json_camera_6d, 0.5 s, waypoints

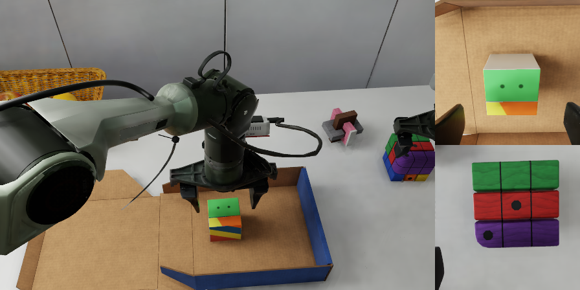R 384 4 730, 0 48 88, 100 2 -1, 99. L 12 92 664, -1 67 74, 100 -5 5, 85. Camera 652, 0 -66 -75
{"right": {"position": [0.384, 0.004, 0.730], "rotation": [0.021, -0.876, 0.482, 1.000, 0.017, -0.012], "gripper": 0.099}, "left": {"position": [0.012, 0.092, 0.664], "rotation": [-0.073, -0.741, 0.668, 0.997, -0.049, 0.054], "gripper": 0.085}}

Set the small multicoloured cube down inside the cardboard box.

{"right": {"position": [0.384, 0.004, 0.730], "rotation": [0.021, -0.876, 0.482, 1.000, 0.017, -0.012], "gripper": 0.100}, "left": {"position": [0.009, 0.133, 0.700], "rotation": [-0.069, -0.749, 0.659, 0.998, -0.052, 0.045], "gripper": 0.086}}
